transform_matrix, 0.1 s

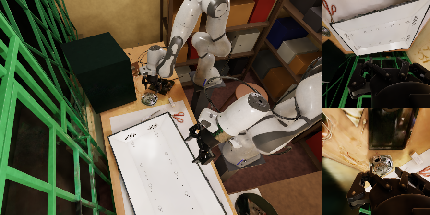R 412 -235 66, 13 14 -98, -76 65 0, 84. L 349 366 402, 49 0 -87, -2 100 -1, 89. Camera 522 613 1147, -11 -54 -84, -98 21 0
right matrix: -0.641 -0.757 0.128 0.412 -0.743 0.654 0.144 -0.235 -0.193 -0.003 -0.981 0.066; gripper: 0.084
left matrix: -0.873 -0.018 0.487 0.349 -0.020 1.000 0.001 0.366 -0.487 -0.009 -0.873 0.402; gripper: 0.089

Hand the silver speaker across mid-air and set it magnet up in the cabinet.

right matrix: -0.630 -0.765 0.133 0.418 -0.749 0.644 0.158 -0.231 -0.207 0.000 -0.978 0.068
